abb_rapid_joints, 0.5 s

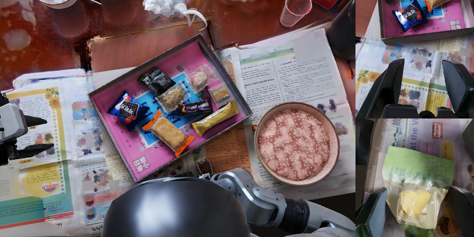R joints -18 -36 56 -40 -15 43 51, 84 14 11, -13 66 -74, 98 18 -1, 60. L joints -3 77 25 -3 -26 20 -90, 219 246 154, 18 -65 -74, -96 -28 2, 41. Camera 111 7 713, 21 -1 -98, -6 -100 0
T_ROB_R: MoveAbsJ [-17.9,-36.1,55.5,-39.6,-15.3,42.8,51.3], vmax, fine, tool0;
T_ROB_R: g_MoveTo 59.9;
T_ROB_L: MoveAbsJ [-2.8,77.5,24.8,-3.2,-26.5,20.4,-89.9], vmax, fine, tool0;
T_ROB_L: g_MoveTo 41.2;

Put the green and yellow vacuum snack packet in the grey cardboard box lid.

T_ROB_R: MoveAbsJ [-19.2,-36.0,55.3,-43.8,-15.6,47.6,53.3], vmax, fine, tool0;
T_ROB_R: g_MoveTo 55.1;
T_ROB_L: g_MoveTo 40.8;
